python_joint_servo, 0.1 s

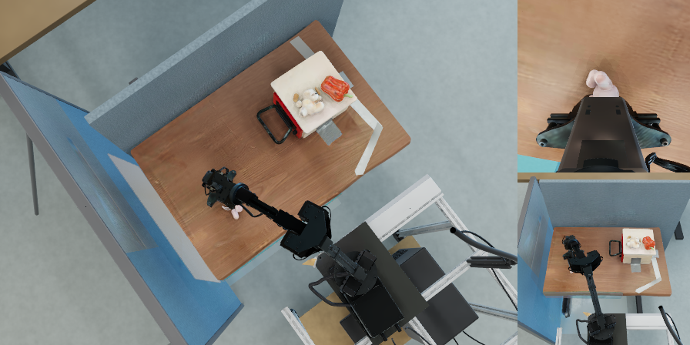R joints 26 29 3 1 59 5, 330 159 26, -4 -1 -100, 36 -93 -1, 25. Camera 141 162 1416, 13 -7 -99, -53 -85 -1
arm.servo_j([0.461, 0.503, 0.059, 0.025, 1.023, 0.081])
arm.gripper.move(0.025)

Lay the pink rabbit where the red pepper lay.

arm.servo_j([0.450, 0.379, 0.226, 0.021, 0.935, 0.063])
arm.gripper.move(0.000)
